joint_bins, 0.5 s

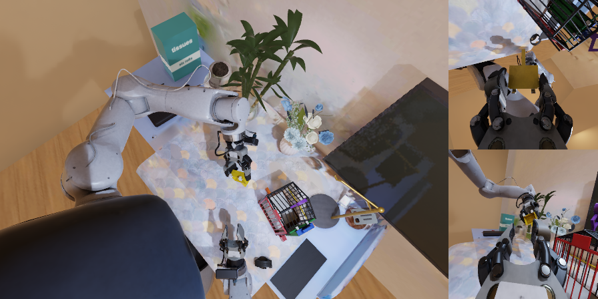R joints -47 -52 -11 -83 -56 11 -79, 265 -1 220, 23 75 62, 89 -41 17, 35. L joints 29 -32 -33 -100 -49 57 -61, 364 148 249, -14 -67 -73, 56 -66 50, 61. Camera 230 -11 1020, 15 33 -93, 91 -41 0

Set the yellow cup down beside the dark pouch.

123 129 135 128 125 126 130 71 95 127 186 137 40 128 141 94
